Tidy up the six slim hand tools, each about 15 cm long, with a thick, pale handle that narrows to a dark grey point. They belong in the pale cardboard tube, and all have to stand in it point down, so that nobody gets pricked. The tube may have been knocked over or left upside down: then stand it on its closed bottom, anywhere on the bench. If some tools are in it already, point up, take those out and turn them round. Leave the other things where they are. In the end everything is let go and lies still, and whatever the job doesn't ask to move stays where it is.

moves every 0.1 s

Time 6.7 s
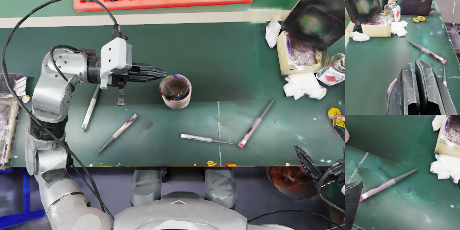C583 R565628256466558574591501541083e567621188 L490620285595530502504492400000e432621245

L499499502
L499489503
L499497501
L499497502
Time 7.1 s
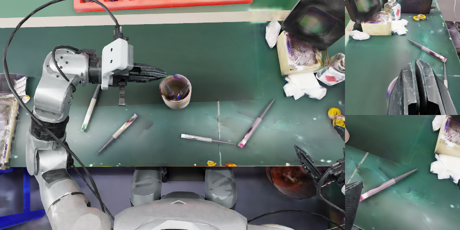C583 R565628256466558574591501541083e567621188 L491619285595531502504493400000e432621245

L499497502
L499498502
L498512502500498505520
L498527501500496510520
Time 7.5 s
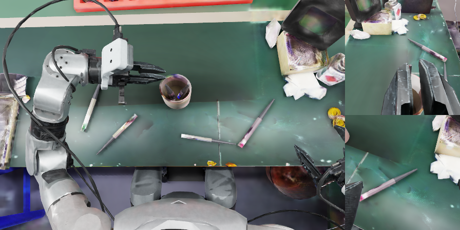C583 R565628256466558574591501541083e567621188 L490621285594533503505493400012e432621244

L498538500500495514513
L499538499499496514500
L500527500500497510500
L500524500500498507500
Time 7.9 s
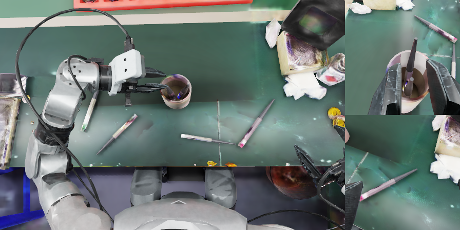C583 R565628256466558574591501541083e567621188 L490632285589545506511493401019e431623242

L501522500500499505500
L502520500500499504500
L501514501
L501512501
